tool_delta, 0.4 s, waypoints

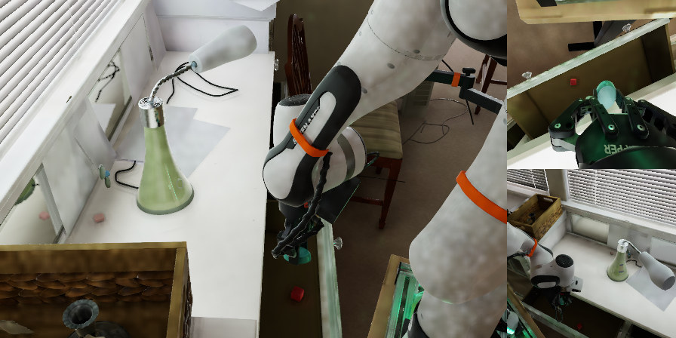R 94 756 678, 5 99 -14, -49 -10 -87, 40. Camera 785, 0 62 79, 100 0 0

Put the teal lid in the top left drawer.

R483471665502497501461
